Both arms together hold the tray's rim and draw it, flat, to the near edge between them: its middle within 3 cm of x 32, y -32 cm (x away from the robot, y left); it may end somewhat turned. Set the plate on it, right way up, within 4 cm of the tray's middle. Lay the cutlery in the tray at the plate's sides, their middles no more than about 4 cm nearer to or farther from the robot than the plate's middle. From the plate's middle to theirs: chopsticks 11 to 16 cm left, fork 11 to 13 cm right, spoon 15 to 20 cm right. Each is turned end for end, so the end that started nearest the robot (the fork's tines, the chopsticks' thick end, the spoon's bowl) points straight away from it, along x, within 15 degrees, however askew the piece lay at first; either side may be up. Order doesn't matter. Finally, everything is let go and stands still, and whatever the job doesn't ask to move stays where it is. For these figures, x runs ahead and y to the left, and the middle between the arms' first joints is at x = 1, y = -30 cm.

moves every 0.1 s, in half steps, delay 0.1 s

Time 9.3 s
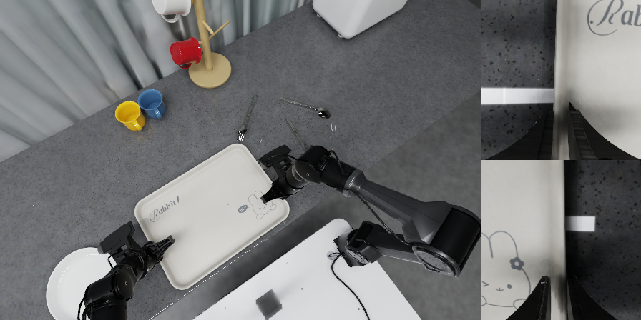C569 R529689297478598497582520553010 L445688259503594533582479554013

L497502505
L496502507
L495502509
L495502509
L495502509
L496502507
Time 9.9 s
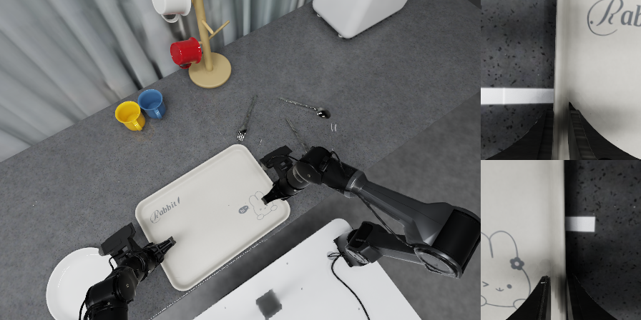C569 R530689297478597497582520554010 L446688259503594533582479554013

L496502507
L496502507
L497502505
hold
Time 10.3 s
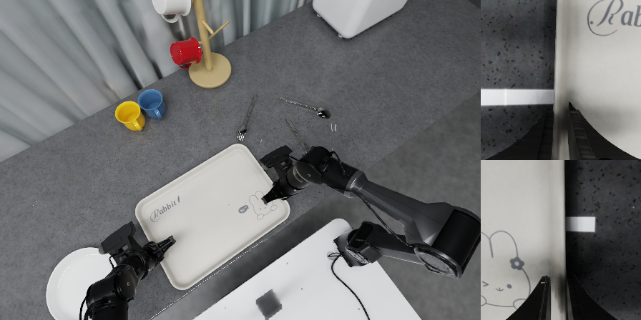C569 R530689297478597497582521553010 L446688260502594533582479553013

hold
hold
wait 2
R500498500502500501520 L499502497500498500520
R500498500502500501520 L499500497500498500520
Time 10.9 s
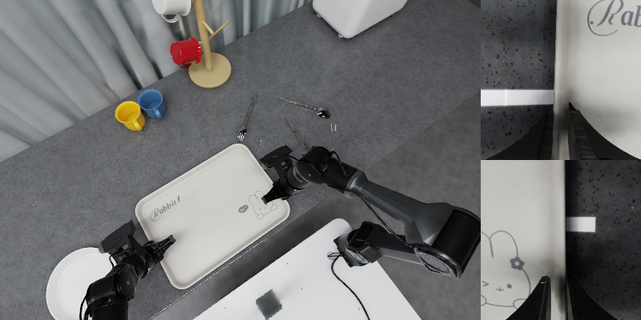C569 R530689297478597497582521553013 L445688260502594533582480553015

R499498502500500500514 L501500498501498498515
L503500495
R503486502 L502488492
R508472502 L503474488
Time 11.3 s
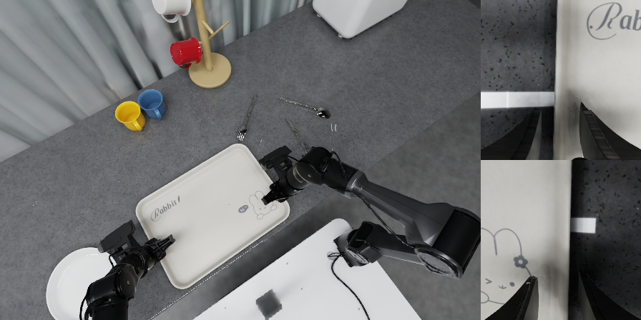C569 R529688297477597497581521555029 L445688260501594533583480553031

R507442511497514501500 L500450477495504504500
R509418520496524500500 L497426467492510509500
R505430557489564503500 L470450434475532536500
R504452592482598503500 L448484405462554559500
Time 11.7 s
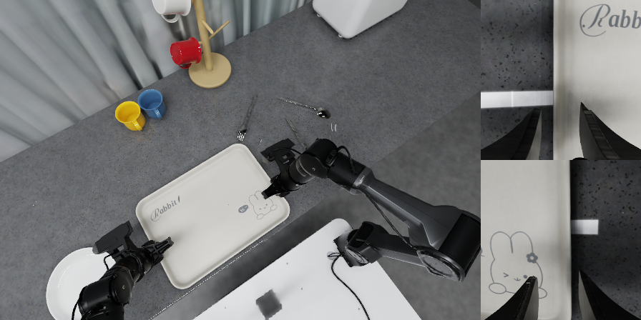C569 R529679299475597498585523548029 L444681258499595531585484550031

R509476618476622504500 L431504391450566573500
R515490629472630507500 L422506391447570575500
R525494631471632508500 L427500408450558566500
R535494634472632511500 L432492423455550557500
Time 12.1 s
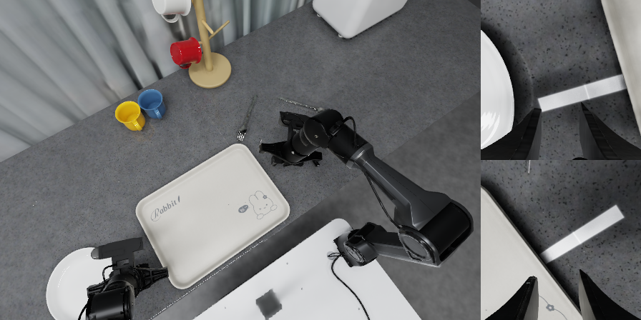C569 R530674319473596504595527485029 L434679243472595516595525516031

R548496633473632514500 L449490442465534542500
R559496630474632515500 L462492455471524532500
R572498627473632516500 L473496467480512521500
R582498626474632519500 L481498474484506514500
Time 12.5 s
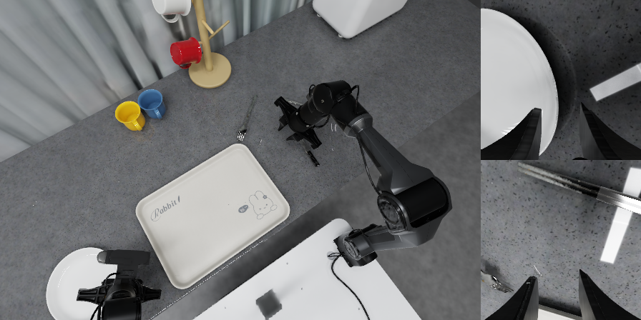C569 R537675341473596511556525421029 L428677237456589511589544494031

R588498613479624520500 L484500476488502509500
R591498601479616520500 L486500477488500509500
R580494580484596518500 L486502477489500507500
R568492565488580516500 L486502477489500507500
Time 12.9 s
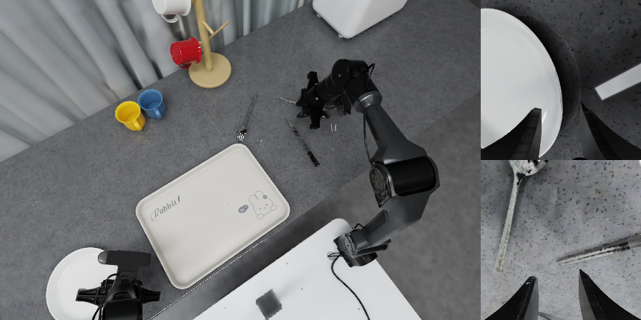C569 R551677360474595516491514401029 L427677237455589510588546492031

R549488542493554512500 L489502484490500505500
R535486526498538508500 L491500488492500505500
R520482513500522504500 L495500492
R511480505501512503500 L498500496
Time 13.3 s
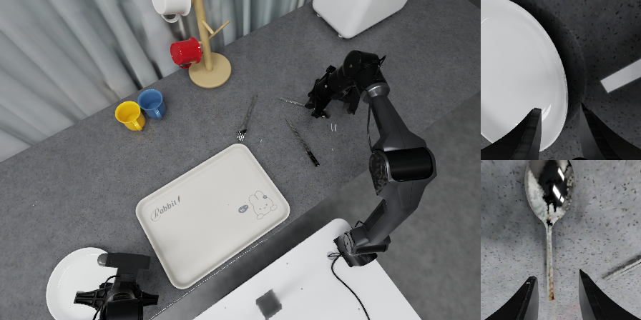C569 R558679368474595518462507408029 L426677234453588507587548490031

R506480501503506502500
R506480499
R506480499
R506480499
R504482498
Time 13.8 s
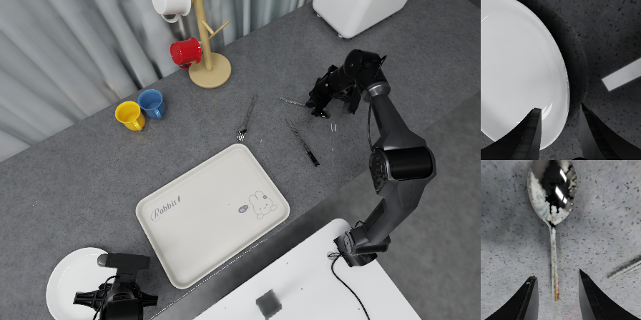C569 R559679368474595519459507409029 L426677234452588506587548489031

R503484499
R501486498
R500492500
hold
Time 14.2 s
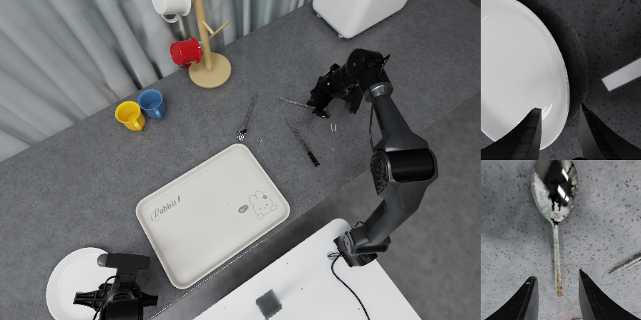C569 R559677369474594520458508410029 L426677234452588506587548489031

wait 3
R499514502497500501500 L499508502
R499526506494500499500 L496516502
R496550510489500498500 L491532504
R497574512487498499500 L487544506
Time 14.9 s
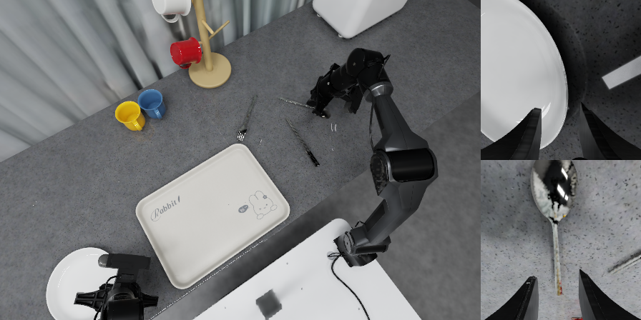C569 R559677369474595520458507410029 L426678234452588505587548488031

R498578508487498499500 L483546508
R496572507491498499500 L480540509506498499500
R496560502494498499500 L480530509506498499500
R496552500 L483522508506496499500
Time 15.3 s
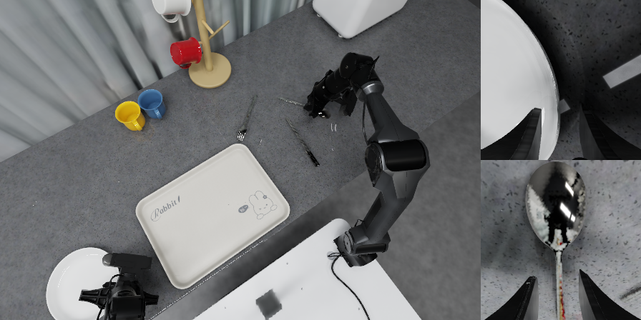C569 R559687370475596514457502410029 L424685234452588505587548487031

R497536498 L490514505
R495526497 L494508506
R496520495497496498471 L498502503504498500469
R496520495497496498471 L500498504504498500469
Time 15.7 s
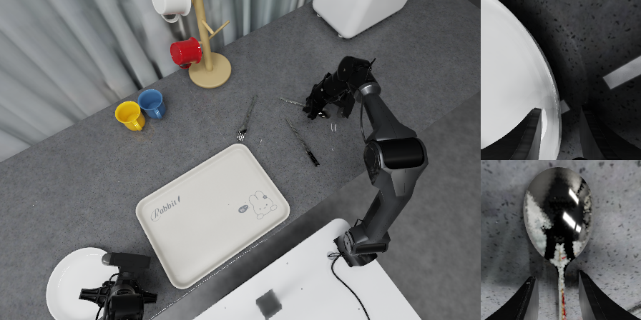C569 R559690371475596514457502410022 L422688234452588505587548487024

R496520495497496498486 L500498504506498499484
R499520494 L501498503506496499500
R499518494 L502500504504496498500
R499518494 L502500504504496498500
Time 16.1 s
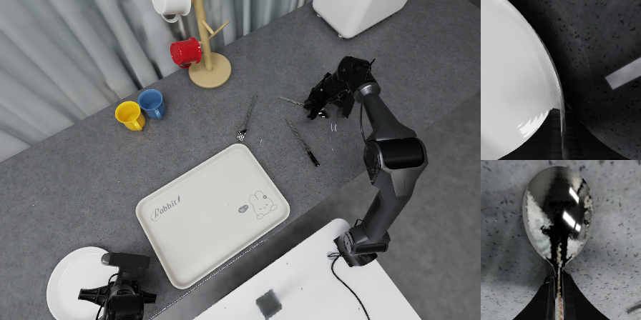C569 R559690371474596514457502410005 L422687234451587505586549487004

R499516494 L502500504504496498497
R500516496 L502500504504496498497
R501516494
R501516494
